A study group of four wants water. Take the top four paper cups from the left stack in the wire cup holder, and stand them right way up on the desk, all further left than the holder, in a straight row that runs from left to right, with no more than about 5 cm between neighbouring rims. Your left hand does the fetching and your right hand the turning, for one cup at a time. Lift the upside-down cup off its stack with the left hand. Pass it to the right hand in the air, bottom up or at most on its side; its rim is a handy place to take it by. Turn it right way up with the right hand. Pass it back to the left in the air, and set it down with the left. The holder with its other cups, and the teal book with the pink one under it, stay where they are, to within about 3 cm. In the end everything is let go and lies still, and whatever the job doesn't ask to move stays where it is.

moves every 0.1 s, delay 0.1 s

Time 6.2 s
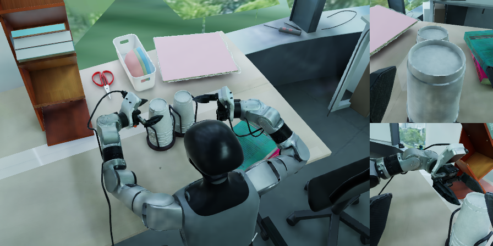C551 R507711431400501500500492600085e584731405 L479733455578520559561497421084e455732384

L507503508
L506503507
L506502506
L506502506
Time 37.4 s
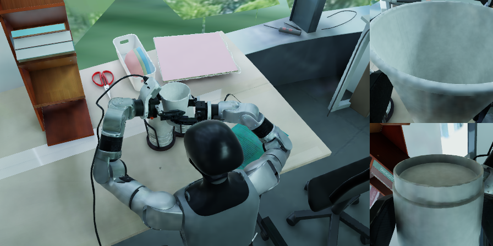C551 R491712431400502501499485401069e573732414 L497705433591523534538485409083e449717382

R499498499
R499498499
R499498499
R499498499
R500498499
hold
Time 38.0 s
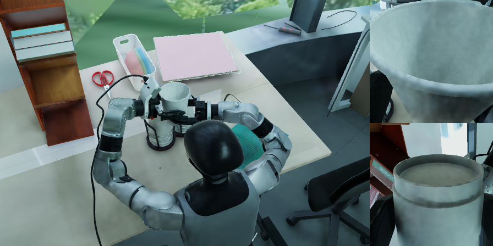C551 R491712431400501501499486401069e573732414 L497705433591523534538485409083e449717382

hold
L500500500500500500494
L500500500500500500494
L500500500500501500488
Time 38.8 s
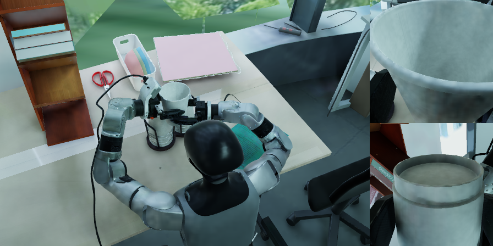C551 R491712431400501501499486401069e573732414 L497705434591523535539485409078e449717382

L501500499500501500494
L501500499500501500504
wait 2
R500500500500500500516 L499500499
R500500500499500500516 L498500499
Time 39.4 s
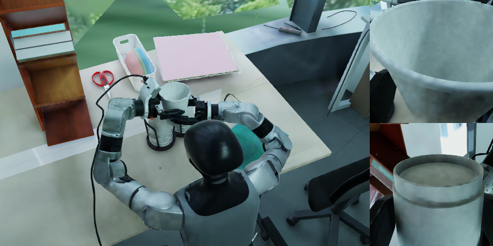C551 R491711431400501500500486401073e573732414 L498705433592522533537485408078e449717382

R500500500499500500511 L482502501
L466504503501496501500
L463505504501495501500
L470518501501491502500
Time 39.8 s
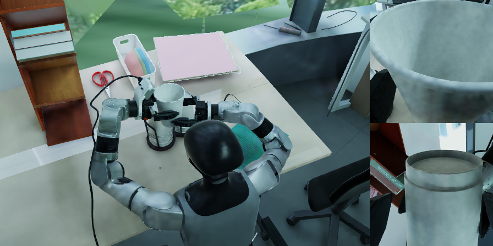C551 R491711431400500500500485401083e573732414 L490705432592521533536485408078e447718379

L476529498502488502500
L478533494504486502500
R500501501484500500500 L485528493507486502500
R500501501468500500500 L488527492507486502500
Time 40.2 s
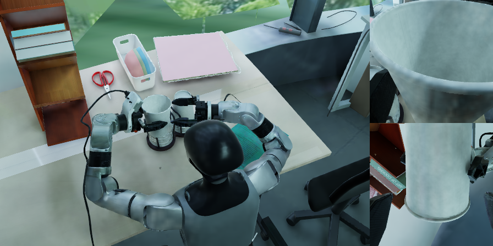C551 R491712431400501501499481402083e573731414 L483719430586523545549484414078e444726370

R500500499457499500500e499497502 L489529492507485502500
R500499497454499500500e500496501 L487528492507485503500
R499500497453499499500 L486528492507485503500
R499500498452499500500 L484529493507485504500
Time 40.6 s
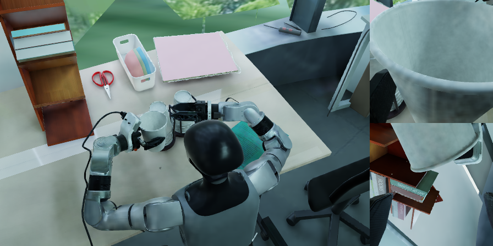C551 R491712431400501502498441419083e572731414 L480731427579522557560487421078e444735359

R499499498453499500500 L482530493507484504500
R499499498452499501500 L480530492507484504500
R500501499452499500500 L479529492506484504500
R500501499452499500500 L478529492506485505500
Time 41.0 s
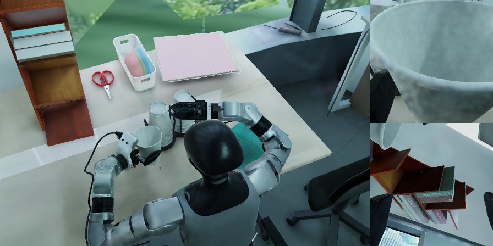C551 R491712431400501502498405469083e572732414 L474745422567520572574490433078e448744345

R499500497452498500500 L478531491505486505500
R499500497455499500500 L479530491505488505500
R499501497468499500500 L483521495503491504500
R499502498474499500500 L488519497502493504500
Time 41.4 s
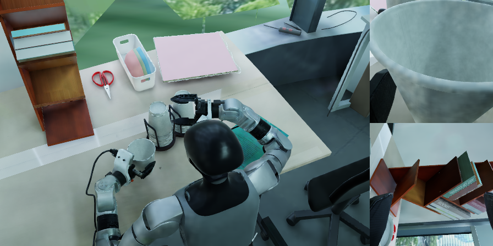C551 R491711431400501502499402519083e573733413 L468755420556517581583495444078e453748338

R499501498477499500500 L492520498501495503500
R499501498477499500500 L495523498500496502500
R499501498481500500500 L497520498499497502500
R499500499484500500500 L497517498499497502500
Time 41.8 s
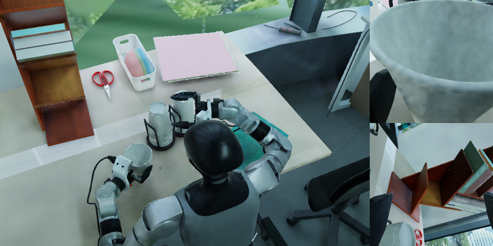C551 R491711431400501501499410543083e573733413 L466760420552516584585497448078e456751337

R500500499488499500500 L497515498499497502500
R500500499489499500500 L498514498
R500500498490499501500 L499513497
R499500499490500500500 L499513497
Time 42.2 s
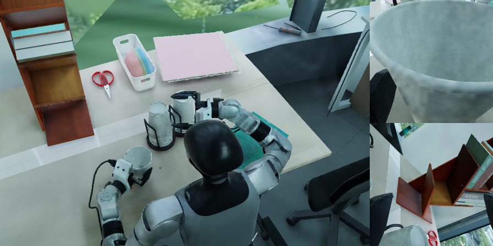C551 R491711431400502501499416555083e573734413 L466763420550516585586498449078e457752336

R499500498491500501500 L498513497499498501500
R499500499494500500500 L499510498
R500498499 L499506498
L500504498
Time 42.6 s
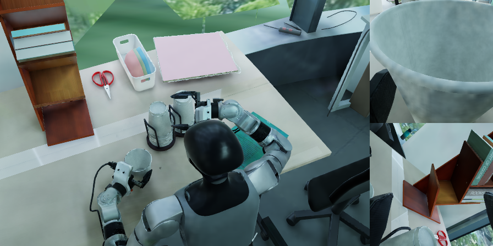C551 R491712431400502501499421562083e573734413 L466765420550516585587498450078e458753336

L499504498
L499504498
L500504498
L500504498
L500504498
L500504498
L500504498
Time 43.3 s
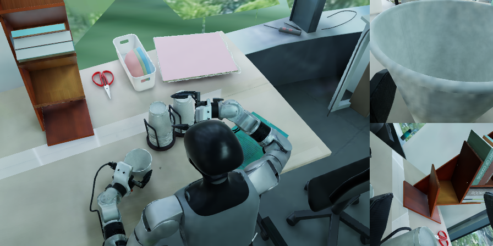C551 R491711431400501501499421562083e573734413 L466766419549516585587498450078e458753336

L500502499
L500502499
L500502499
L500502499
L500502499
L500502499
L500502499
L500502499
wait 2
R500500499476500500500 L499501498499500500514
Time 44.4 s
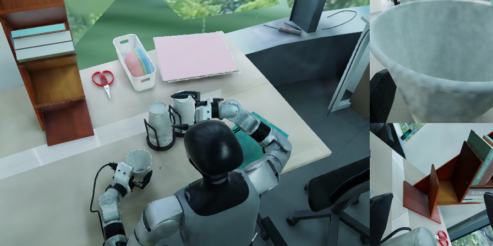C551 R491711431400501501499421562083e572734413 L466766419549517585587498450078e458753336

R500501500452500500500 L498501497499500500507
R500501499441500500500 L492495486500500500505
R499502499442499499500 L485485477
R499502498452499499500 L482479474504501500500
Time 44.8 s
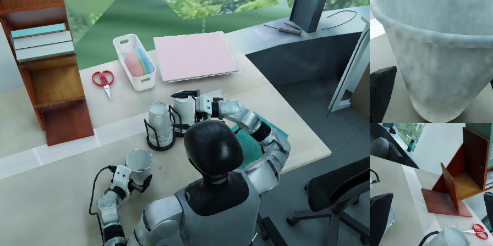C551 R491711431400501501501460591083e572734413 L464768415549521585587497451083e458751334

R504502499470499499500 L488464486506503499500
R509503500487500499500 L494454496506505498500
R512502501497500500500 L498448501505506498500
R508501501 L499462502504504498500
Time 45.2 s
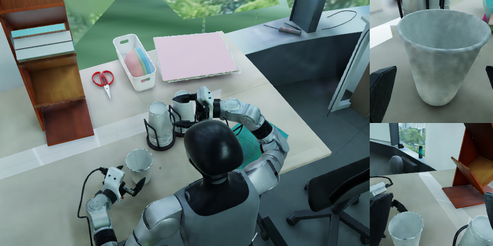C551 R493711431400501501501492600083e572734414 L461758410553520582584498446083e454746330

R508500500 L502465512504505498500
R509499500 L505466522504507498500
R512500500 L507463529503509499500
R508499500 L506477519501506498500
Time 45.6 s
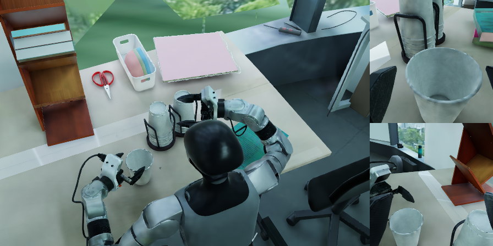C551 R496711431400501501501492600083e574734412 L463746416560517578579500439083e449743336

R508500500 L505485523499505498500
R509500500 L507488530500505499500
R512501501 L508485539500507500500
R509500500 L505493527499505499500
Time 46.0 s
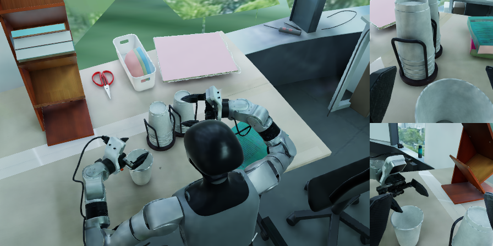C551 R500711431400501501501492600083e576734410 L466741426566517573574499433083e446741347

R509500500 L505497528498505500500
R509500500 L507495533499505500500
R511500500 L508491539500506501500
R508500500 L505495530499505500500
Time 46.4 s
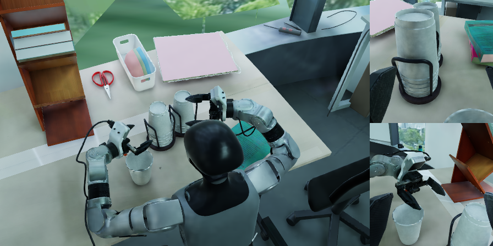C551 R502711431400501501501492600083e578734409 L469739435571519568570498428083e445739359

R508500500 L503496525499504501500
R507500500 L504494523501504501500
R506501501 L505491522502503501500
R505500501 L504492519502503500500
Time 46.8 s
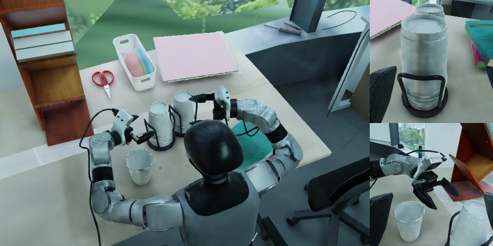C551 R505711431400501501500492600083e580734407 L471740444574521563565496424083e448736370

R504501501 L503491515502503500500
R504501501 L502490513503502500500
R504502501 L502490511503502500500
R503502501 L503489511503502500500
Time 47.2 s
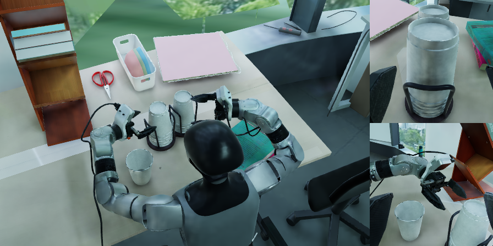C551 R506711431400501500500491600083e581733407 L472740448576522562564495423083e450734376

R503502501 L504489511503503500500
R503501501 L504489511503502501500
R503501502 L504489509503502501500
R502501501 L503489506504501501500
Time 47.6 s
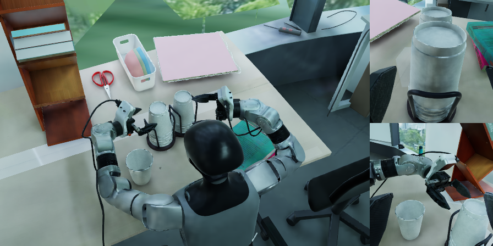C551 R507711431400501500500491600083e581733406 L472740451576522560563495422083e451733379

R501502501 L503489504504501500500
R501502502 L503488503504501500500
R501502502 L503489503504501500500
R501502502 L503489503504501500500
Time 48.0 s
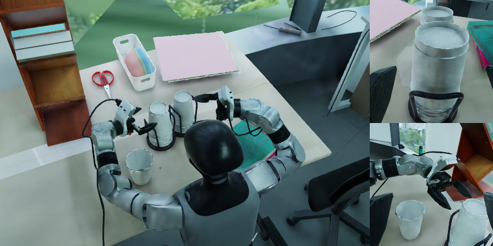C551 R507711431400500500500491600083e581733406 L472740451576523560563495422083e451732379

R501502502 L503489503504502500500
R500502502 L503489503504502500500
R500502501 L503489503503501500500
L504487503504501500500
L504487503504501500500
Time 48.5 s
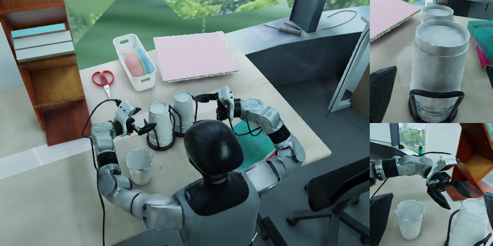C551 R507711431400500500500492600083e581733406 L472740451577523560562495422084e452732380

L503488503504501500500
L503488503504501500500
L503488503504501500500
L510489509504501500500
L516490514504501500500
L518490516504501500500
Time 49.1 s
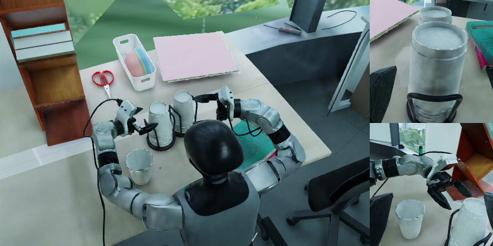C551 R507711431400501500500492600083e582733406 L475740452577522559562495421084e453732381

L515490514504501500500
L512489512503501500500
L511489511503501501500
L510489510504500501500
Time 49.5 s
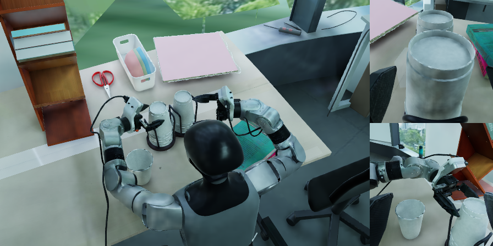C551 R507711431400501500500492600083e582733406 L479740456578522559561494421084e455732384

L510489509504500501500
L510488509504501500500
L511488509504502500500
L509488507504501500500
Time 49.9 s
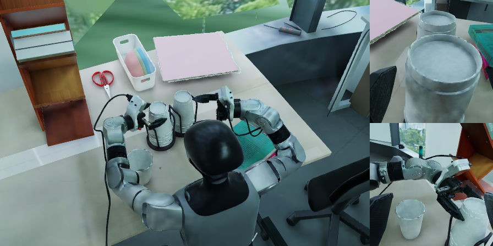C551 R507711431400501500500492600083e582733406 L481741458577522560562495422084e457732385

L505488505504501501500
L504487503504501501500
L503489503503501500500
L504488503504501500500
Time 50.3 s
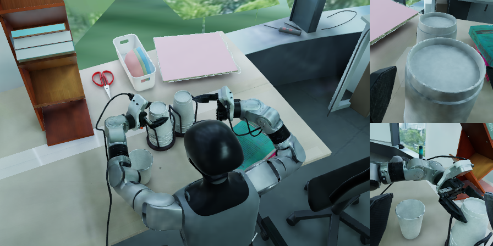C551 R507711431400501500500492600083e582733406 L482741458577523560562495422084e457731386

L504488503504501500500
L504488503504501500500
L504488503504501500500
L504488503504501500500
L503489503503501500500
L502491502
L501495501
hold
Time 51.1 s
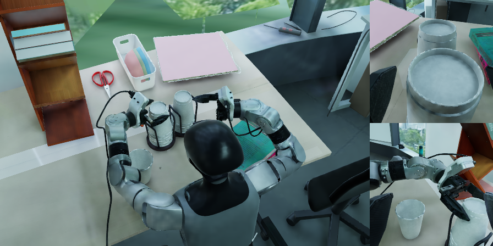C551 R507711431400501500500492600083e582733406 L482738459577522560562497421084e458731386

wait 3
L500502500
L500505500
L500508500
L500507500
L499506500
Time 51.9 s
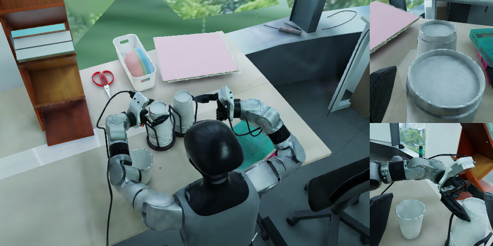C551 R507711431400501500500492600083e582733406 L482739459577520560562498421084e458731387

L499504499
L500504499
L500503499
L500502499
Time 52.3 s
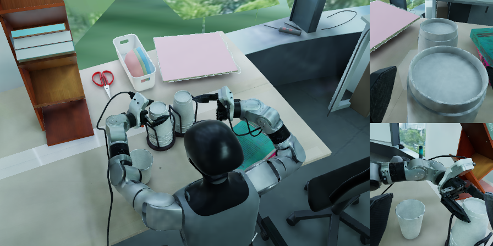C551 R507711431400501500500492600083e582733406 L482739459577520560562498421084e458731387

L500502499
L500502499
L500502499
L500503499
L500503499
L500503499
L500502499
L500503499
L500503499500500500492
L499503499500500500492
L500502499500501500484
L500502499500500500484
L499502500499500500484
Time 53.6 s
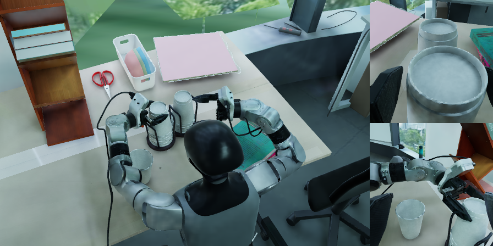C551 R507711431400501500500492600083e582733406 L482740459577520560562497422064e458731387

L500501500500500501484
L499502500500500501484
L500501499500500500492
L500501499500500500492
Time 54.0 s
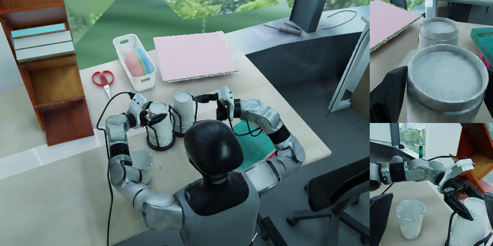C551 R507711431400501500500492600083e582733406 L482740459577520560562498422062e458731387

L500490499500500500492
L500480499
L500467499
L501458500
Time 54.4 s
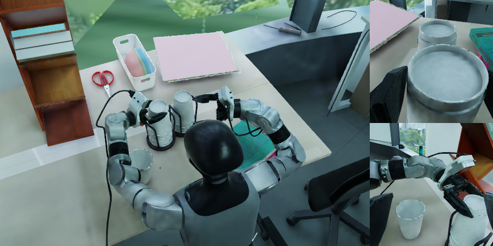C551 R507711431400501500500492600083e582733406 L482735459577522560562498421062e457728387

L501457500
L500458499
L500458499
L500463499
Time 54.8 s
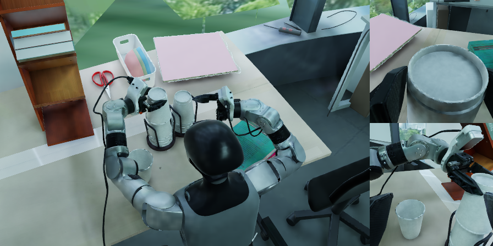C551 R507711431400501500500492600083e582733406 L482719460576522561562500422062e456721388

L499469499
L498473499
R496500502 L503482490499503499490
R493500504 L508492482500505499490
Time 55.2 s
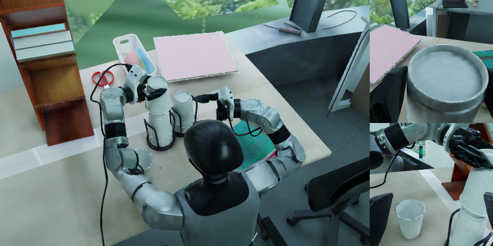C551 R507711431400501500500492600083e581733406 L482709460577521561562499422062e457715389

R491500505 L516497470502509500490
R492501506 L523495464503511499490
R492502506 L525494461504512500490
R495501504 L518494473503509499490
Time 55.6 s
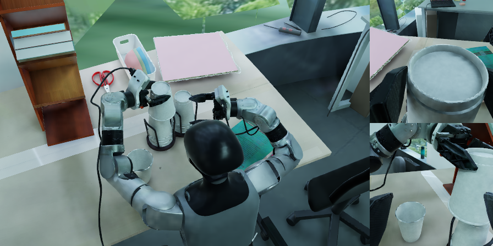C551 R504711431400500499499493600083e579733408 L488708448583521552553501415062e452718385

R495501504 L517495473503509499490
R494500504 L517496470503509499490
R493500505 L518497465503510499490
R495500504 L514496473503508499490
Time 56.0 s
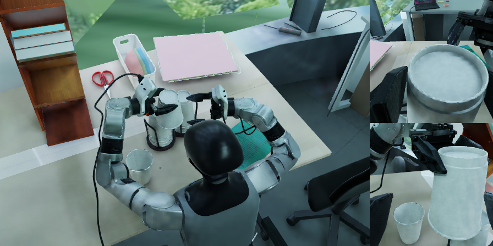C551 R502711432400500499499493600083e578733410 L494707438588520543543505410062e450722382

R489500501 L509497483501505499490
R483499498 L504498491
R481500496 L501499494500501499490
R484502497 L500500496
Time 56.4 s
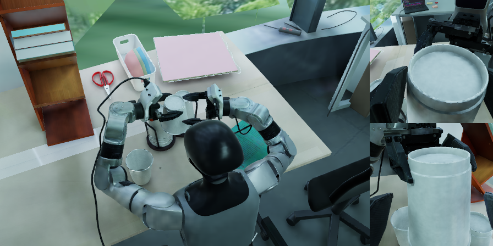C551 R498711432400500499499493600083e575734411 L497706433590519539538507408062e449723381

R487502498 L499500497
R489501498 L499501498
R490500498 L499501498499501498490
R490500498 L499501498
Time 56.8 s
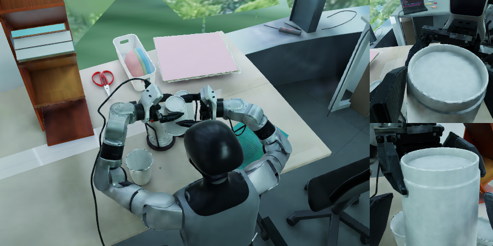C551 R494711431400500499499493600083e572734413 L498706433590519538538507408062e449723380

R490500498 L499500498
R491500499 L499500498
R495500499 L499500498
R497499500 L499501499
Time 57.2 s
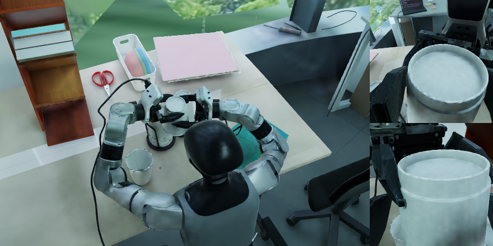C551 R491711430400501499499493600083e571734414 L498706432591519538537507407062e449723380

L498501500
L498501500
L497501500
L497501500
L498501500
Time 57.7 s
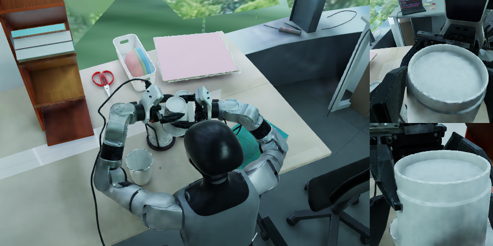C551 R491711430400501499499493600083e570734414 L498706432591519538537507407062e449723380

L498501500
L498501500
L498501500
L498501500
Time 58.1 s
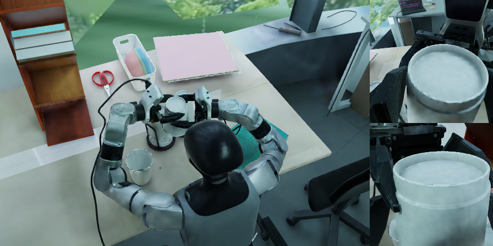C551 R491711431400501500500492600083e570734414 L498706432591518537537507407062e449723380

L498501500
hold
hold
R500500500500500500494
R500500500500500500494
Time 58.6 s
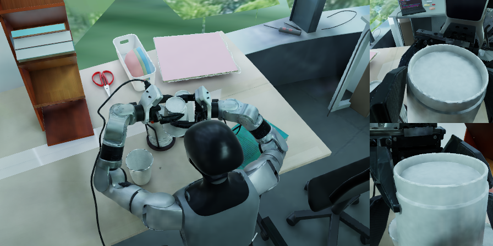C551 R491711431400501500500492600082e570734414 L498706432591518538537506407062e449724380

R500500500500500500488
R500500500500500500488
R500500500500500500488
R500500499500500500488
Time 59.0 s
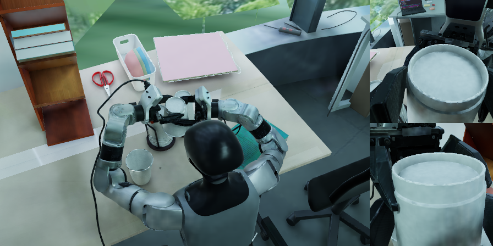C551 R491711431400501500500492600070e570734414 L498706432591518537537506407062e449724380

R500500499500500500494
R500500499500500500494
R500500499499500500494
R501500499499500500504
